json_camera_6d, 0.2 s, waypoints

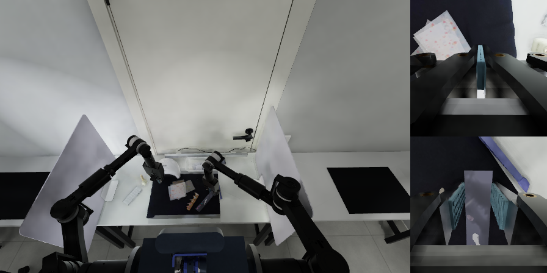R 49 361 1255, 11 59 80, 77 46 -45, 30. L -277 272 1184, 2 60 80, -97 -18 16, 0. Camera 1206, 0 -66 -75
{"right": {"position": [0.049, 0.361, 1.255], "rotation": [0.632, -0.661, 0.405, 0.768, 0.460, -0.446], "gripper": 0.030}, "left": {"position": [-0.277, 0.272, 1.184], "rotation": [-0.240, 0.776, -0.583, -0.971, -0.179, 0.161], "gripper": 0.000}}

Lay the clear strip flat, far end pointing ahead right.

{"right": {"position": [0.050, 0.365, 1.259], "rotation": [0.631, -0.662, 0.404, 0.768, 0.462, -0.443], "gripper": 0.027}, "left": {"position": [-0.277, 0.272, 1.185], "rotation": [-0.239, 0.776, -0.583, -0.971, -0.178, 0.161], "gripper": 0.000}}
